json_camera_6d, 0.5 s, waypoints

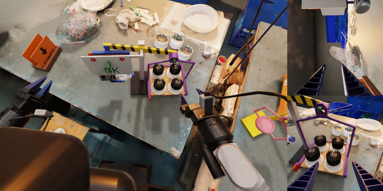R 196 -15 598, -22 -75 62, 97 -25 5, 71. L -411 -64 603, 52 -80 31, -1 35 94, 36. Camera 762, 0 -35 -94
{"right": {"position": [0.196, -0.015, 0.598], "rotation": [-0.117, -0.613, -0.781, 0.968, -0.248, 0.050], "gripper": 0.071}, "left": {"position": [-0.411, -0.064, 0.603], "rotation": [0.854, 0.489, -0.179, -0.006, 0.354, 0.935], "gripper": 0.036}}

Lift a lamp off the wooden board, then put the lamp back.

{"done": true}
